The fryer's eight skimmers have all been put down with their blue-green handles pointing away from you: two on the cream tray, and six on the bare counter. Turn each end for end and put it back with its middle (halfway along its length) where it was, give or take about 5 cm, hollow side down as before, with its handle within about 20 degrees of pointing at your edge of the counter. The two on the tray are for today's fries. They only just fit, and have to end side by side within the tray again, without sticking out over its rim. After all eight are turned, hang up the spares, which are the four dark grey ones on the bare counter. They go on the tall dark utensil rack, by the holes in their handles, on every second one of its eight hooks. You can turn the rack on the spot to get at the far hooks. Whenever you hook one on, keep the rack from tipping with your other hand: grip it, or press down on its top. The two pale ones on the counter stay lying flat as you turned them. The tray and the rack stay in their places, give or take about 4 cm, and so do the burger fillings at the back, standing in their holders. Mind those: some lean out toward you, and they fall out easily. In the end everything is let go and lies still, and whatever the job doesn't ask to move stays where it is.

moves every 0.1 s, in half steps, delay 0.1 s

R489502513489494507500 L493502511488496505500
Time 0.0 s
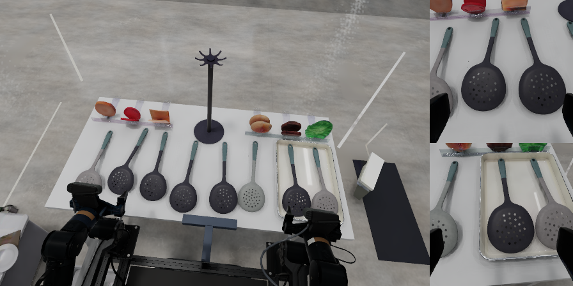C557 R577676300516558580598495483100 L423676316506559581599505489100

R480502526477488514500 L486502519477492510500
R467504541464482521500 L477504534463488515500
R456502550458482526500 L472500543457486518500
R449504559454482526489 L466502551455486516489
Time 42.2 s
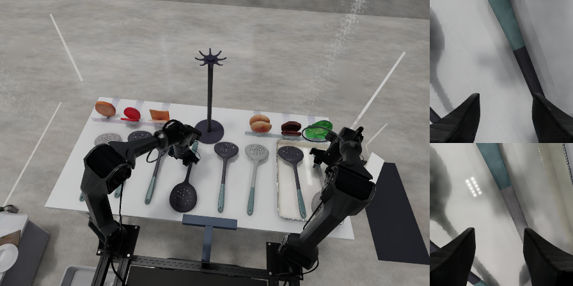C557 R616710353499600501591501458041 L476710361496600508589508454045

R527490508493442487500 L534496497492440483500
R516490505497470492500 L520494498495468490500
R508492503500490496500 L512494501497488494500
R504492504 L508494503
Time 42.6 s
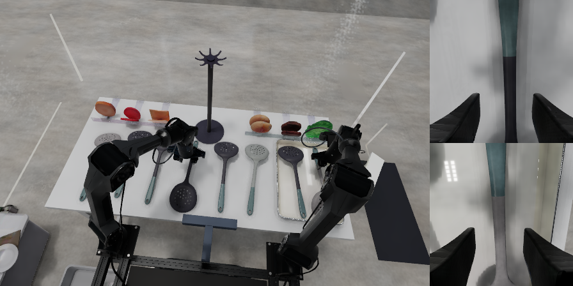C557 R619710354506600498599494489041 L480710361501600504599500485045

R504492504 L506494501
R504492504 L506494501
R504492504 L506494501
R502494504 L502496500
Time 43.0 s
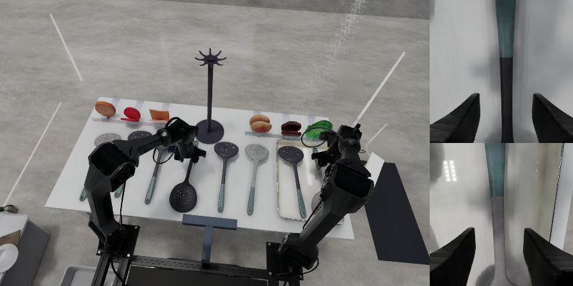C557 R620709354507600498599493489041 L481710361502600504599499486045

R502496502
hold
hold
hold
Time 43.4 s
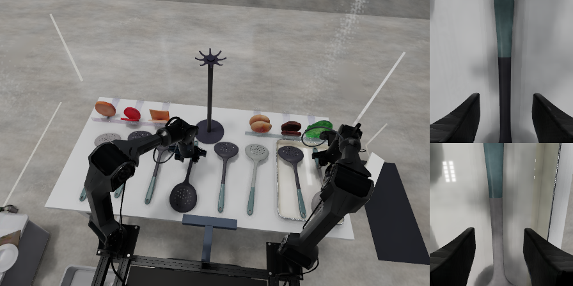C557 R620709354507600498599493490041 L481710361502600503599498486045

R499518490487500491500 L499518492484500501500
R496536480473500484500 L499536484470498501500
R498554476464502479500 L498552482462500499500
R500564476462504477500 L500560480464502499500
R502560482471506485500 L503556486474504498500
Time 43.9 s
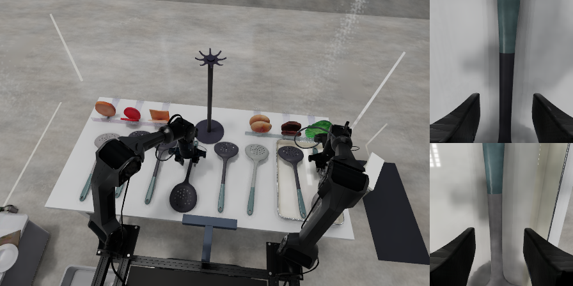C557 R620714352515598485598484493041 L481715359502599489599497490045

R501554488479506490500 L503548492484504497500
R501534494490504495490 L504530496492504499486
R502518496494504497490 L502516500498502498486
R502506498498502498462 L504506502502502498460
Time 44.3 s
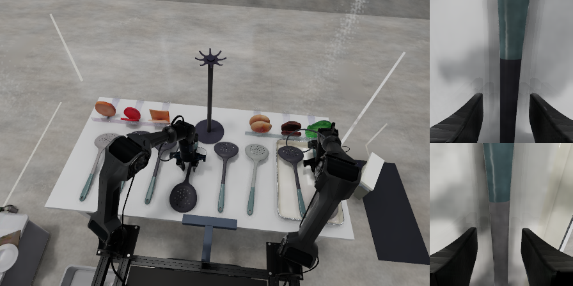C557 R620722350520594474597477495035 L481722357502598478599496490036

R500504500500502498467 L504502504502502498467
R500504498500502500482 L502502504502502498482
R500504498500502500486 L502502504502502498487
R500502498500502500486 L502502504502502498487
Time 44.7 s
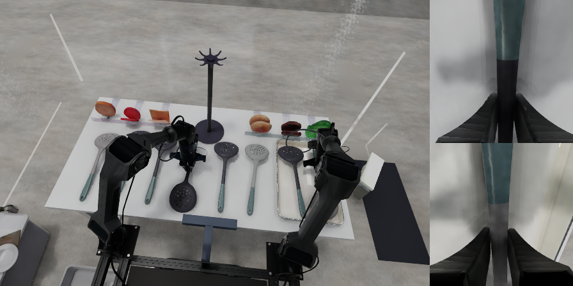C557 R620722350521594474597477495014 L481723357502597478599496490014

R500502498500502500486 L502502504502502498487
hold
hold
hold
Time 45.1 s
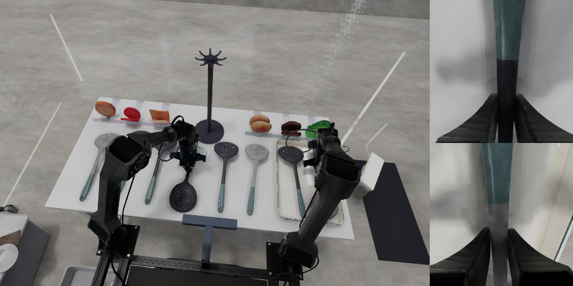C557 R620722350521594474597477494014 L481723357503597478599495489014

hold
R499470494506500497490 L499474494
R501438488512498495490 L499446488504502498490
R509402469517496488490 L496416480514518495490
R520378456521496482490 L494394472521536492490
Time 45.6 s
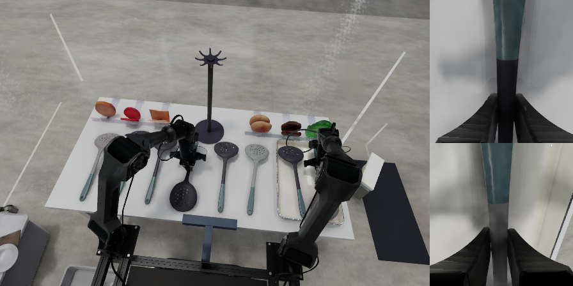C557 R619718349522595476597476493014 L481719357504598480599493489014

R537374437520506474490 L493408470526564496490
R550378425521514470490 L494428474526586500490
R545398424530544473490 L496450480524598504490
R538414426540570480490 L497462484523602506490
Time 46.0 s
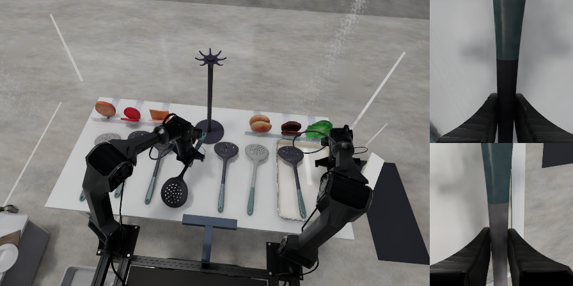C557 R624698340533593487592465484014 L482706356505600493589492456014

R521444446550590494490 L499468486521604508490
R509468463553598503490 L501472486521606510490
R494490480551602514490 L503476484517606511490
R489500489550604520490 L504478482515606513490
